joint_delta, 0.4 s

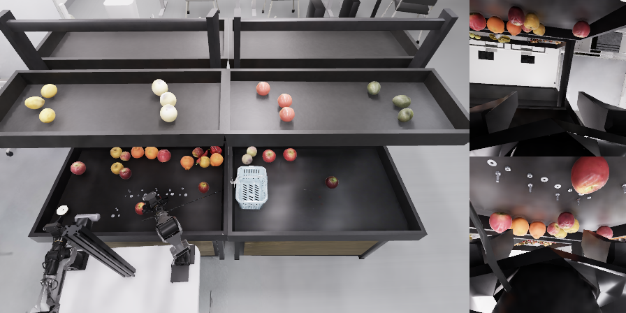R joints 32 83 -26 0 -14 1, 296 -110 208, 68 40 -61, -51 86 0, 86. L joints 3 0 2 6 14 -10, 182 312 276, 99 8 -15, -9 99 -9, 86. Camera -445 -565 1627, 60 -2 -80, -4 -100 0

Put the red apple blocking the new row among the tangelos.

R590735386498440489500
